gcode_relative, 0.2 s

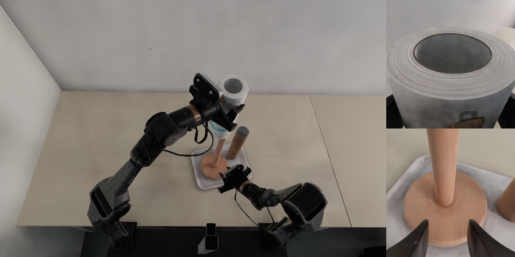R 249 -121 73, 65 45 -61, 58 -82 1, 39. L 300 -69 553, 61 -74 -29, -77 -63 0, 77. Camera -90 41 1084, 48 -2 -87, 0 -100 2

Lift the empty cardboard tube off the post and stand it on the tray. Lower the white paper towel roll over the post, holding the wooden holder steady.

T1 G91 G1 X1.7 Y0.9 Z-1.4 A0.0 B0.0 C0.0 S26.8
T2 G91 G1 X-0.3 Y-0.7 Z-1.3 A0.0 B0.1 C0.0 S71.2
